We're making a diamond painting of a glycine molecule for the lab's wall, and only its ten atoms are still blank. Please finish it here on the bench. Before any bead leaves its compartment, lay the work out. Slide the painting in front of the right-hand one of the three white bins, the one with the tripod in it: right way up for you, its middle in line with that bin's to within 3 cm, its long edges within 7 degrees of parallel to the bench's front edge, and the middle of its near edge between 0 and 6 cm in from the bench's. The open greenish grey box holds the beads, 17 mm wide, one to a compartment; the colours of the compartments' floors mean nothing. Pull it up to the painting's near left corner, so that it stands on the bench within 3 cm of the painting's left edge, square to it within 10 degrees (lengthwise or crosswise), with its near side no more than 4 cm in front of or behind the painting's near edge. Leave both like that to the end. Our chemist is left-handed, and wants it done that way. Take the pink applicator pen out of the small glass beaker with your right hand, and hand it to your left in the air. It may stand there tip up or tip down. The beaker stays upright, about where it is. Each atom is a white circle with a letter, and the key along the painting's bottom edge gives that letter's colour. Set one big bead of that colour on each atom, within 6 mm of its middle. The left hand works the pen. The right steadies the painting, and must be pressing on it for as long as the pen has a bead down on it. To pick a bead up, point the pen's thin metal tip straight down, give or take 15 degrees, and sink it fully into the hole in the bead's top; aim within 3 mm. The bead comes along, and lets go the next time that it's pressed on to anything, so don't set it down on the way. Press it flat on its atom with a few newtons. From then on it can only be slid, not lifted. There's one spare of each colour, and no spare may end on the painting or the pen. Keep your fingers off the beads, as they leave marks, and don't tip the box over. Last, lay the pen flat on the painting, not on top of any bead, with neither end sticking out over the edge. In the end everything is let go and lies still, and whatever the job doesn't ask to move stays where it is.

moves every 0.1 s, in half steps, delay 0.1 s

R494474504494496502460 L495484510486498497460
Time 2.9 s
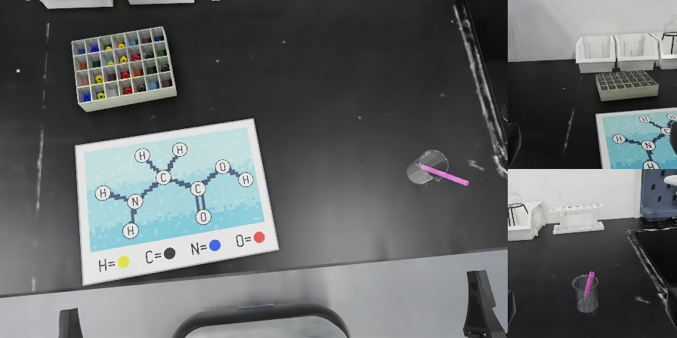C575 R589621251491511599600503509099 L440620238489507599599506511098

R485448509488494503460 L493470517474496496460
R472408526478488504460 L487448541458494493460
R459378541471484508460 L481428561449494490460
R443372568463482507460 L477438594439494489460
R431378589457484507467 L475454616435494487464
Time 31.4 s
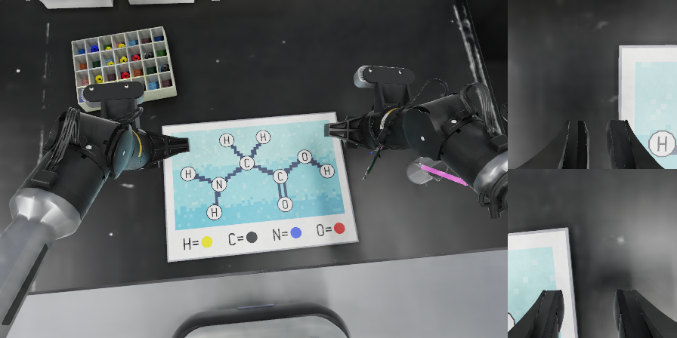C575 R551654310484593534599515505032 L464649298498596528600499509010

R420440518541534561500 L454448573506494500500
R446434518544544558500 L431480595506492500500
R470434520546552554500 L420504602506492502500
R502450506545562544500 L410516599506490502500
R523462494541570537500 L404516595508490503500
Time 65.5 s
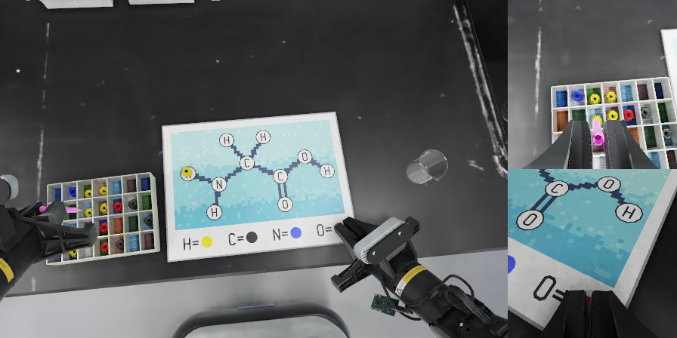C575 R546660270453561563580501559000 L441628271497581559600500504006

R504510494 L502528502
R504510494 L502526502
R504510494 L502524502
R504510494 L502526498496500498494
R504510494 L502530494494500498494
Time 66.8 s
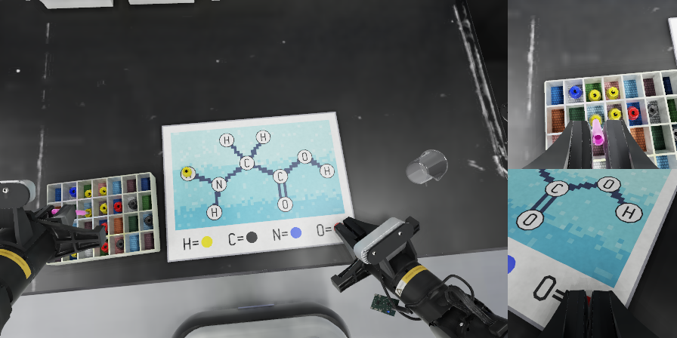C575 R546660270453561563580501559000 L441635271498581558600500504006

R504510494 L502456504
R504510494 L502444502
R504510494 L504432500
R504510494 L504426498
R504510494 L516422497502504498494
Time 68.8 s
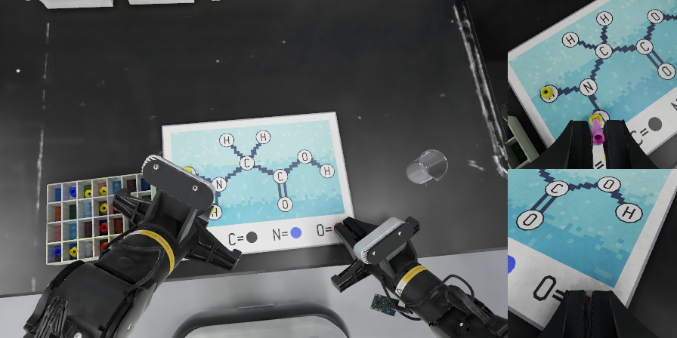C575 R546660270453561563580501559000 L489632273528581551588500452006

R504510494 L508492495
R504510494 L508490495
R504510494 L506490496
R504510494 L504492498
R504510494 L502492498
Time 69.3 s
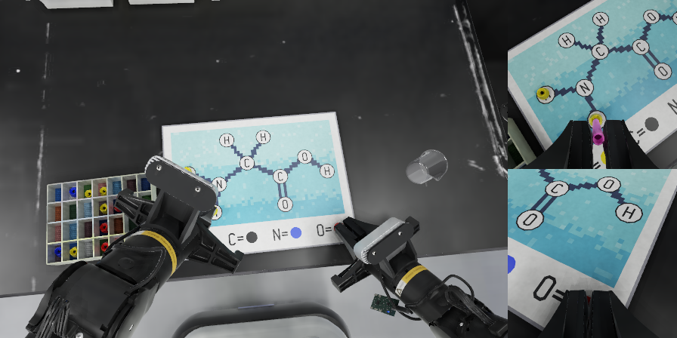C575 R546660270453561563580501559000 L490632272529581551587500451006

R504510494 L500494498
R504510494 L500496500
R504510494
R504510494
R504510494
R504510494 L500508500
R504510494 L500516502
R504510494 L502522502
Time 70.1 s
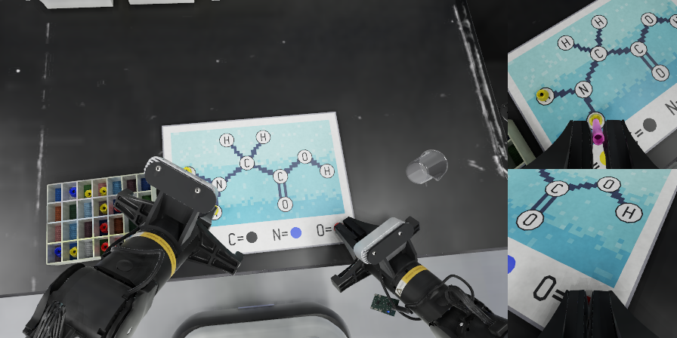C575 R546660270453561563580501559000 L491631272530581551587500451006

R504510494 L502526502
R504510494 L500526500
R504510494 L500526500
R504510494 L498530496496500504494
R504510494 L497536492492500505494
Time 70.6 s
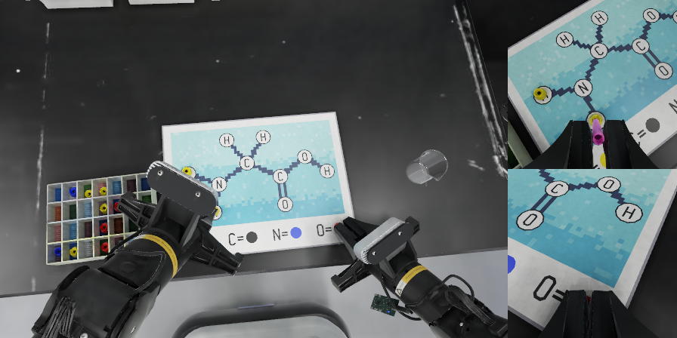C575 R546660270453561563580501559000 L491635272530580552587500451006

R504510494 L493538487488500505494
R504510494 L491538485487500507494
R504510494 L488544479483500509494
R504510494 L484550473481500511494
R504510494 L488540479485500509494
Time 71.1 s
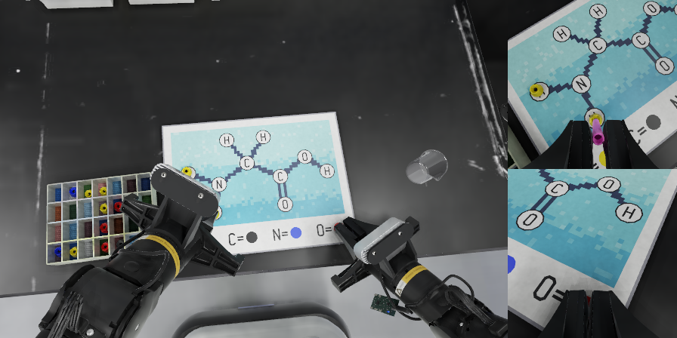C575 R546660270453561563580501559000 L491636272529581550587500450006

R504510494 L491530487490498505494
R504510494 L493522491492498503494
R504510494 L496514498496500502494
R504510494 L498506502500500502494
R504510494 L500498506502498500494
R504510494 L500486504
R504510494 L500474504
R504510494 L500458504
R504510494 L500448502
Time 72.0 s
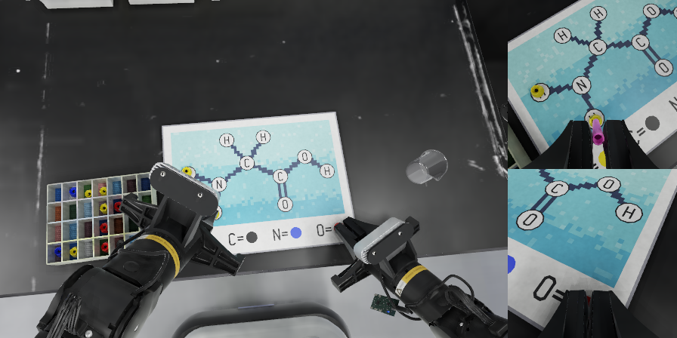C575 R546660270453561563580501559000 L491635272529581551587499451006

R504510494 L480444504500494500494
R504510494 L460444505500488500494
R504510494 L415462514500474502494
R504510494 L376478519500462502494
R504510494 L350492523498452502494
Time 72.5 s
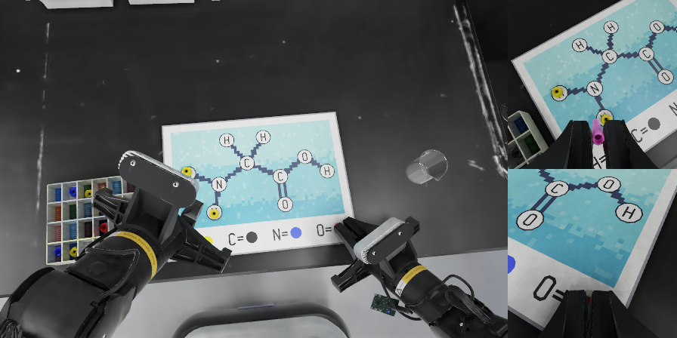C575 R546660270453561563580501559000 L484625273526580554590499457006

R504510494 L340502520496450502494
R504510494 L338506518496448502494
R504510494 L340506516496450502494
R504510494 L357514513496454502494
R504510494 L371520510496460502494
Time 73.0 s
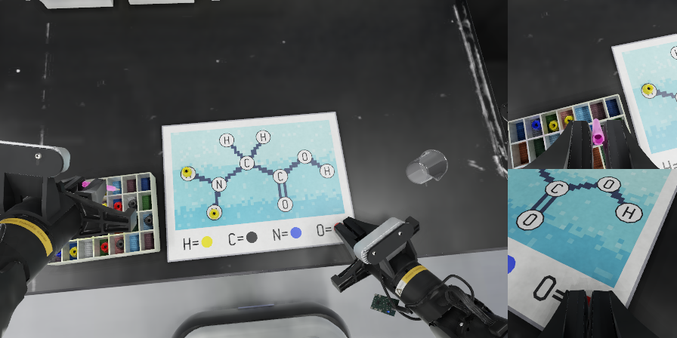C575 R546660270453561563580501559000 L452623278506580560600499491006

R504510494 L399526510496468502494
R504510494 L419530512496474502494
R504510494 L449526508496484502494
R504510494 L472518504496492502494
R504510494 L486512501
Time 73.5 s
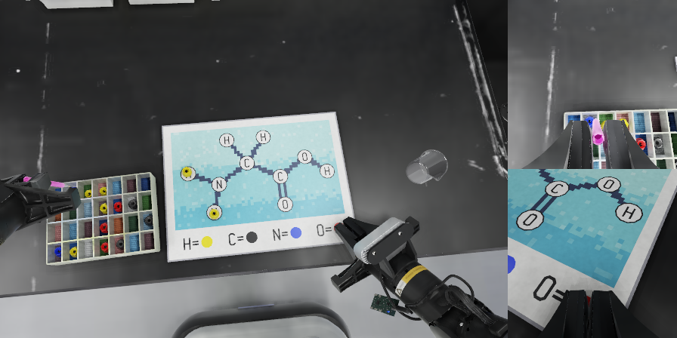C575 R546660270453561563580501559000 L436626280495580560599499510006

R504510494 L490512501
R504510494 L490512501
R504510494 L490510501
R504510494 L492508499
R504510494 L494504500
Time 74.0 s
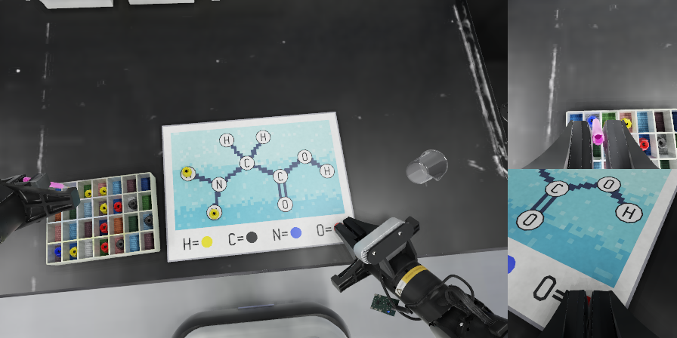C575 R546660270453561563580501559000 L435627280495581559599499510006

R504510494
R504510494
R504510494
R504510494
R504510494
R504510494 L500510500
R504510494 L498520500
R504510494 L498526500
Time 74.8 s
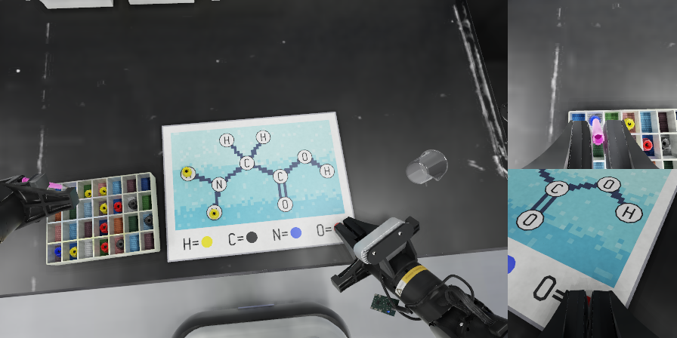C575 R546660270453561563580501559000 L435628280494581558599500511006

R504510494 L500528502
R504510494 L500526502
R504510494 L500524502
R504510494 L502528498498500500494
R504510494 L502532494494500500494
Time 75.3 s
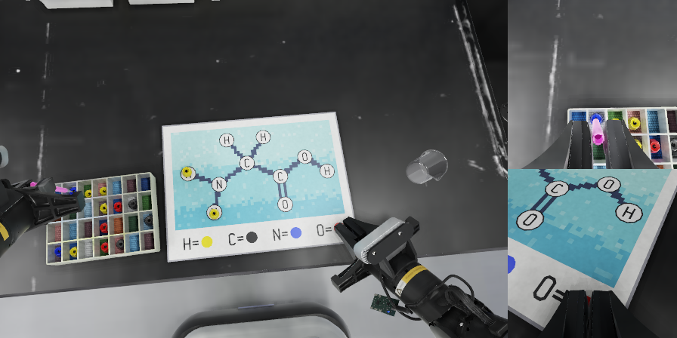C575 R546660270453561563580501559000 L434634280494581558599500511006

R504510494 L503528492492500499494
R504510494 L501524490490500499494
R504510494 L503518492494500500494
R504510494 L500512494496500500494
R504510494 L500504494500500500494
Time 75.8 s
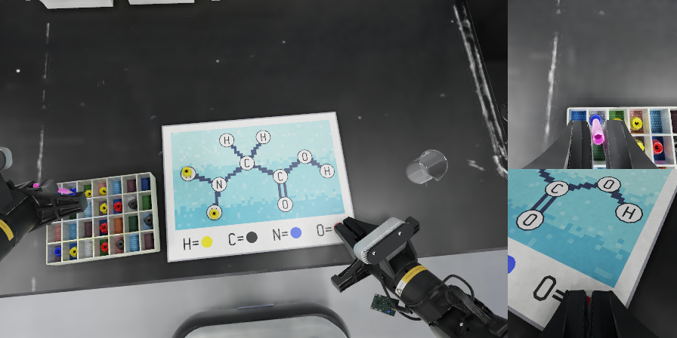C575 R546660270453561563580501559000 L434635280493581558599499512006

R504510494 L500496494502500500494
R504510494 L502484494
R504510494 L502472494
R504510494 L500458494
R504510494 L502442498
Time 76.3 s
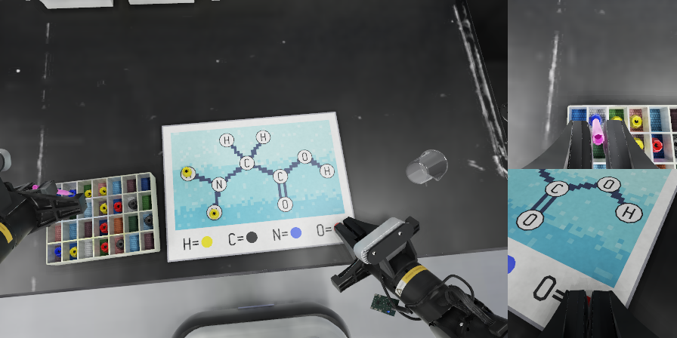C575 R546660270453561563580501559000 L434634279493581558599499512006

R504510494 L502430500
R504510494 L502424498
R504510494 L512422497502506500494
R504510494 L524420498502508500494
R504510494 L566444501502520500494
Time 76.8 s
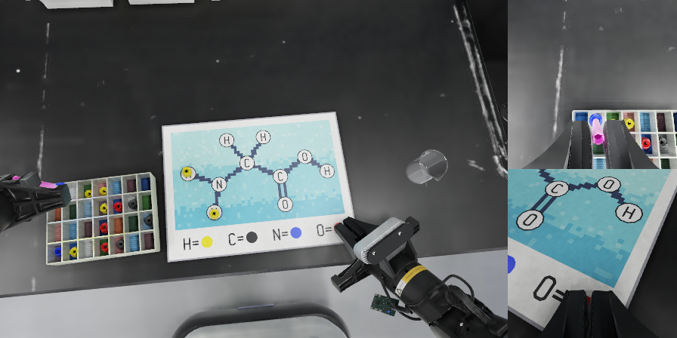C575 R546660270453561563580501559000 L434622279493581558599499512006

R504510494 L604468504500532500494
R504510494 L634486506500542500494
R504510494 L648492509500546500494
R504510494 L656500512500546500494
R504510494 L658504512500546498494
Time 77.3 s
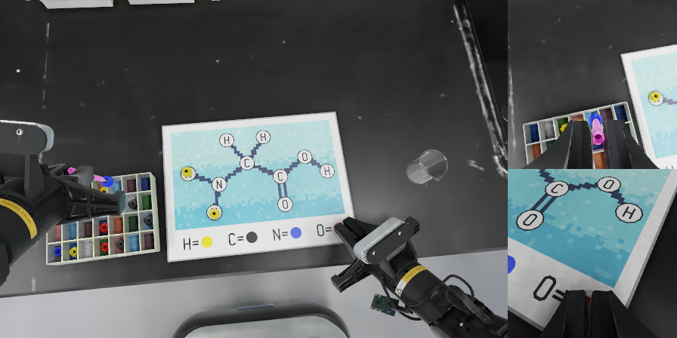C575 R546660270453561563580501559000 L456618281507581558599500488006

R504510494 L649518513502544498494
R504510494 L641530515504540496494
R504510494 L621538513504532496494
R504510494 L603536512504526496494
R504510494 L578526508504520496494
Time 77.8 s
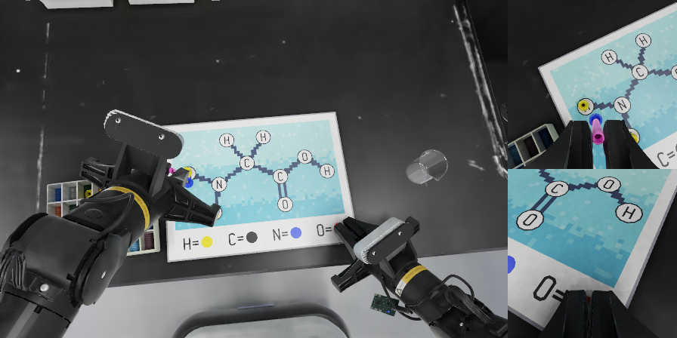C575 R546660270453561563580501559000 L483627283522582553593500462006

R504510494 L562518505506516496494
R504510494 L540502503506510496494
R504510494 L524492500504506496494
R504510494 L514490497
R504510494 L510488495
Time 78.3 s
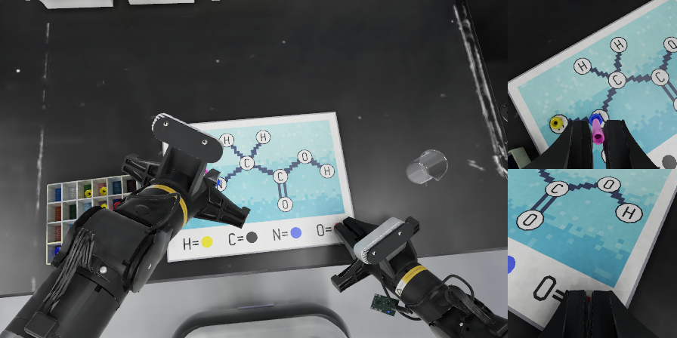C575 R546660270453561563580501559000 L491632285526581552590500456006

R504510494 L510486495
R504510494 L510486495
R504510494 L508488497
R504510494 L506488498
R504510494 L502488500
R504510494 L502492500
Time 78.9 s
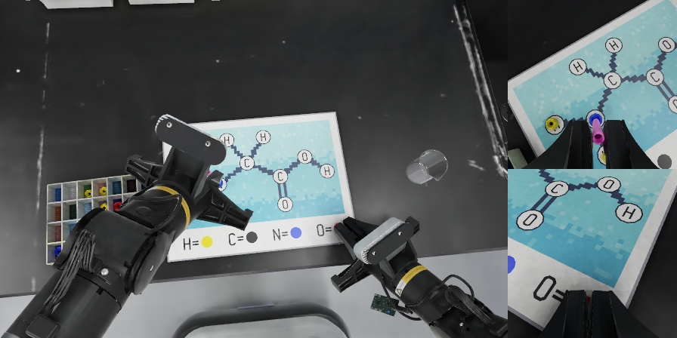C575 R546660270453561563580501559000 L492632284527581552589500454006

R504510494 L502494500
R504510494
R504510494
R504510494
R504510494 L498506504
R504510494 L497516508
R504510494 L497522508
R504510494 L498530506
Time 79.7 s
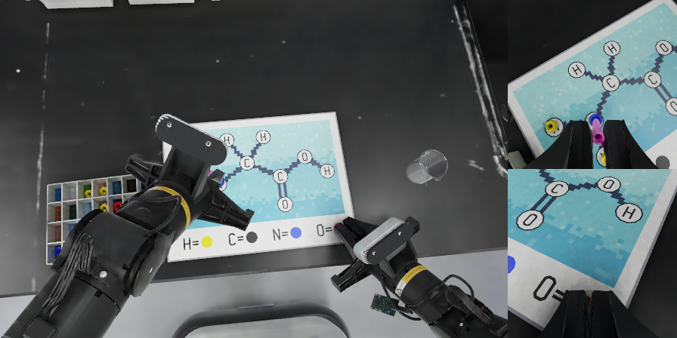C575 R546660270453561563580501559000 L493631284528580553589499454006

R504510494 L496534502
R504510494 L494536500
R504510494 L492540495494498504494
R504510494 L489544491490498505494
R504510494 L487548485487498507494
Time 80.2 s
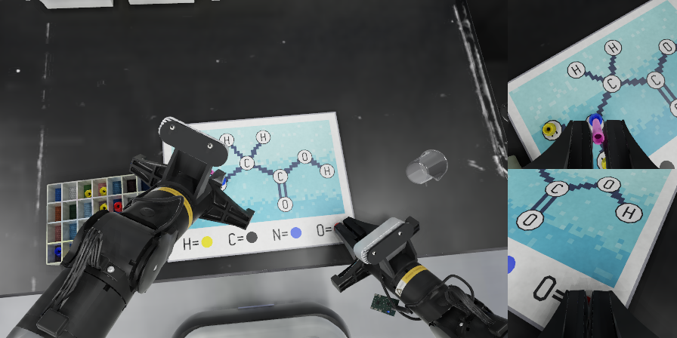C575 R546660270453561563580501559000 L493634285528580553589499454006

R504510494 L487548481485500507494
R504510494 L486550477483500509494
R504510494 L484554475481500509494
R504510494 L485542481485500507494
R504510494 L489532487490500505494
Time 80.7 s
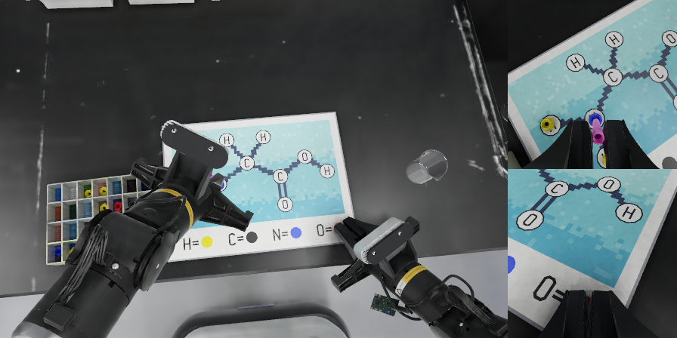C575 R546660270453561563580501559000 L493636284527582551589499454006

R504510494 L491524491494498504494
R504510494 L494514498498498502494
R504510494 L496506502500498500494
R504510494 L498496506502498498494
R504510494 L498486504
R504510494 L496474504
R504510494 L496460502
R504510494 L494454500
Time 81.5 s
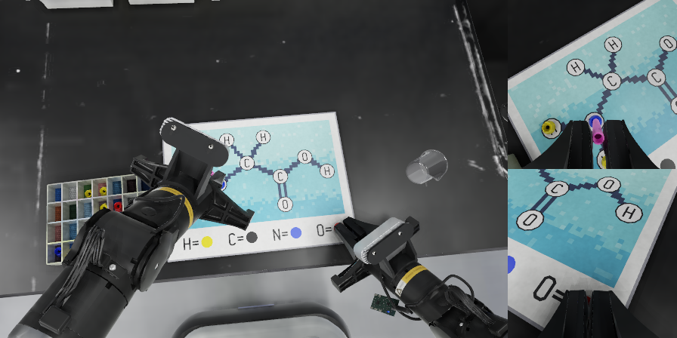C575 R546660270453561563580501559000 L493634285528581552589499454006

R504510494 L472452498500492502494
R504510494 L452452494498488502494
R504510494 L408470491498476502494
R504510494 L370488490498466502494
R504510494 L345504486496458502494
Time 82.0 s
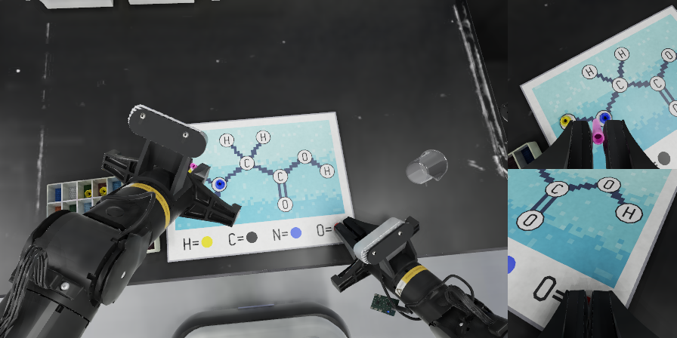C575 R546660270453561563580501559000 L486623284525579555592499460006

R504510494 L335516481494456504494
R504510494 L345522480494458504494
R504510494 L357528481494460504494
R504510494 L385536483494466504494
R504510494 L407542487494472502494
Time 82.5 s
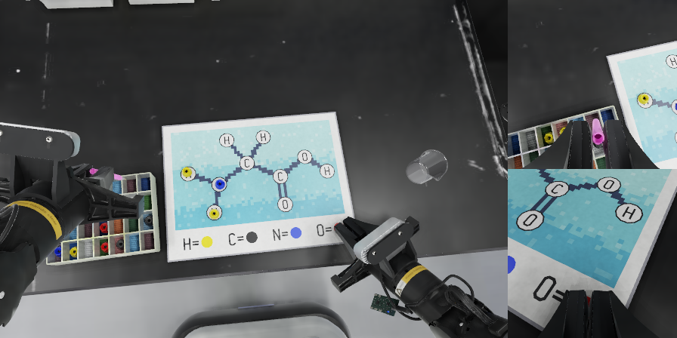C575 R546660270453561563580501559000 L455623281508580560599499489006

R504510494 L442534494496484502494
R504510494 L470524496496492502494
R504510494 L488518497
R504510494 L492518497
R504510494 L492518497
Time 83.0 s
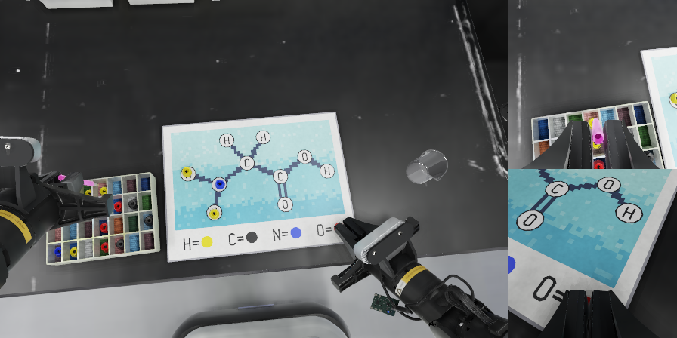C575 R546660270453561563580501559000 L447625280502580560600499498006

R504510494 L492518497
R504510494 L494516500
R504510494 L496512500
R504510494 L496510500
R504510494 L496506500
R504510494 L498504500
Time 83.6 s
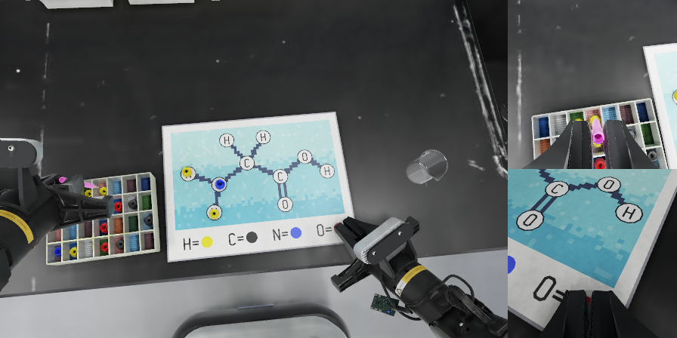C575 R546660270453561563580501559000 L447627280502581559600499498006

R504510494
R504510494
R504510494
R504510494 L500510500
R504510494 L500520502502500500494
R504510494 L500526502
R504510494 L500526502
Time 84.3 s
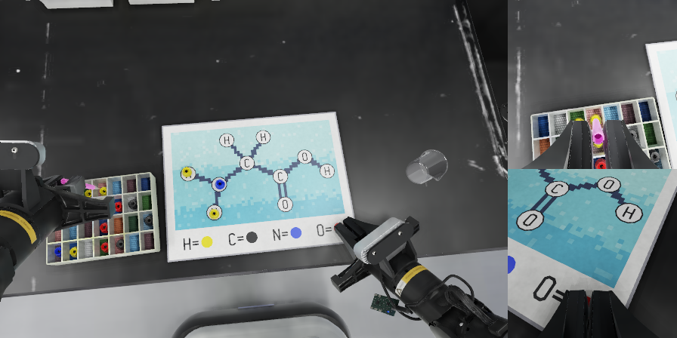C575 R546660270453561563580501559000 L446629280501581559600499498006

R504510494 L502524502
R504510494 L502524502
R504510494 L500528498498500500494
R504510494 L500532494494500500494
R504510494 L501528492492500499494
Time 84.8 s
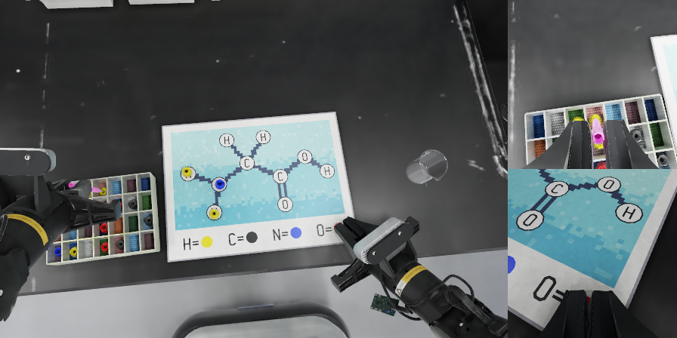C575 R546660270453561563580501559000 L446635280501581559600500499006

R504510494 L501524490490500499494
R504510494 L501518490494500500494
R504510494 L500512494496500500494
R504510494 L500504500500500500494
R504510494 L502494504502500500494
R504510494 L502484504
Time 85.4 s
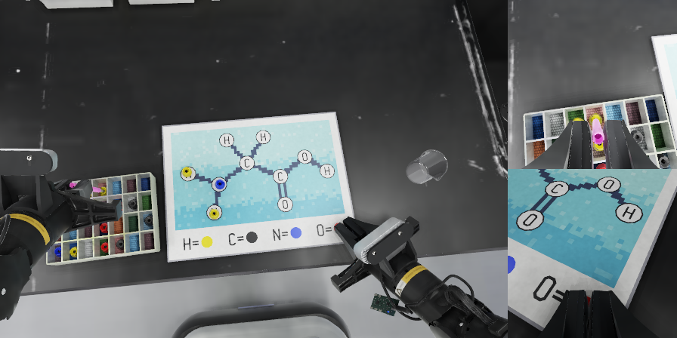C575 R546660270453561563580501559000 L446635280501581559600500499006

R504510494 L500472502
R504510494 L500456502
R504510494 L500442502
R504510494 L500430500
R504510494 L500424498
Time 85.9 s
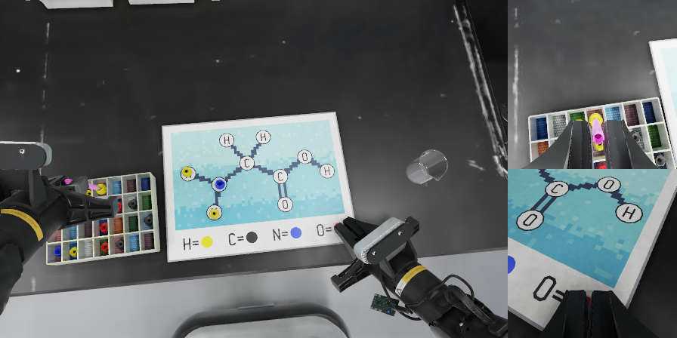C575 R546660270453561563580501559000 L446630281501581559600500498006

R504510494 L508420501502502498494
R504510494 L518418503502504498494
R504510494 L551442520502512498494
R504510494 L584466533502520500494
R504510494 L613486547500528500494
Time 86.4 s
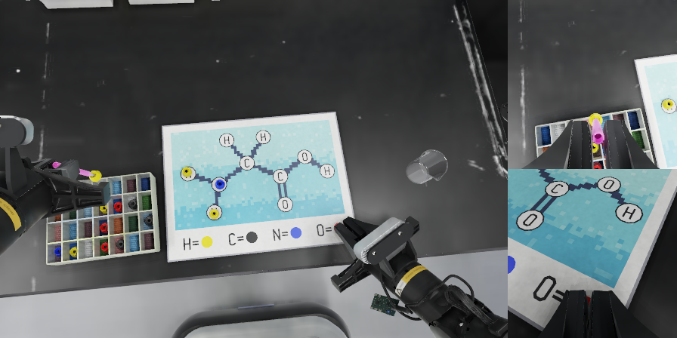C575 R546660270453561563580501559000 L450618283503580560600500494006

R504510494 L624494554500532500494
R504510494 L630496556502532498494
R504510494 L634496556502532498494
R504510494 L630506554504530498494
R504510494 L624512552504528496494
